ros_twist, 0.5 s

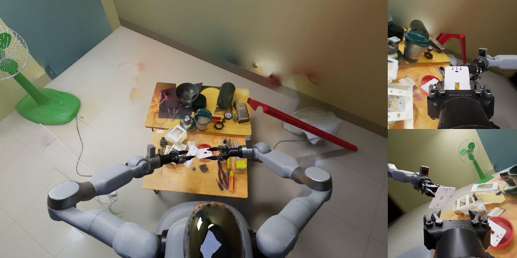R 475 -39 150, 3 99 -17, 84 -12 -53, 74. L 461 57 185, 33 -87 -37, -66 -49 57, 66. Camera -20 40 1352, 48 0 -88, -2 -100 -1

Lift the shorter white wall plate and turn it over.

right_twist: {linear: {x: 0.049, y: -0.018, z: -0.051}, angular: {x: -0.52, y: -0.34, z: 0.34}}
right_gripper: {position: 0.074}
left_twist: {linear: {x: -0.002, y: 0.015, z: -0.018}, angular: {x: 0.70, y: -0.08, z: -0.10}}
left_gripper: {position: 0.025}
